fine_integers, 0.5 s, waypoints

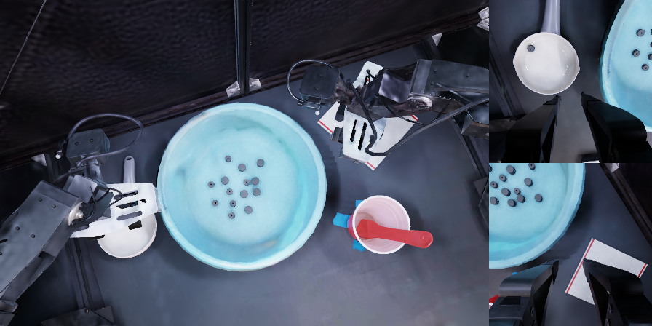R 260 -114 146, 14 19 -97, 81 -59 0, 29. L 222 273 152, 0 0 -100, -7 -100 0, 22. Camera 132 98 751, 19 -6 -98, -31 -95 0
25982,-11427,14598,-26849,-13709,-3211,2913,22188,27322,15155,-31367,1062,-44,2170

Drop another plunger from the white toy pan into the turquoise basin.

done
